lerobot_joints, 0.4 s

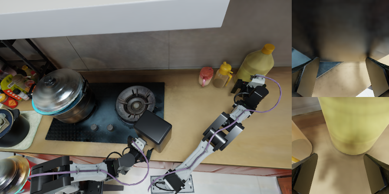R joints -51 149 114 19 -31 -6, 494 -710 82, 92 -32 -23, -34 -94 -5, 87. L joints -74 95 28 43 -33 -12, 191 -111 66, 74 -58 -34, -62 -78 -4, 87. Camera -22 -211 915, 51 9 -85, -3 -99 -12
{"right_j1.pos": -51.2, "right_j2.pos": 148.6, "right_j3.pos": 113.7, "right_j4.pos": 19.1, "right_j5.pos": -31.2, "right_j6.pos": -5.6, "right_grip.pos": 100, "left_j1.pos": -73.7, "left_j2.pos": 95.4, "left_j3.pos": 28.0, "left_j4.pos": 43.3, "left_j5.pos": -33.2, "left_j6.pos": -11.6, "left_grip.pos": 100}

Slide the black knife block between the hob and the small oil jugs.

{"right_j1.pos": -54.8, "right_j2.pos": 132.4, "right_j3.pos": 90.8, "right_j4.pos": 27.7, "right_j5.pos": -33.6, "right_j6.pos": -7.9, "right_grip.pos": 100, "left_j1.pos": -69.8, "left_j2.pos": 102.5, "left_j3.pos": 39.8, "left_j4.pos": 41.3, "left_j5.pos": -25.9, "left_j6.pos": -10.0, "left_grip.pos": 100}
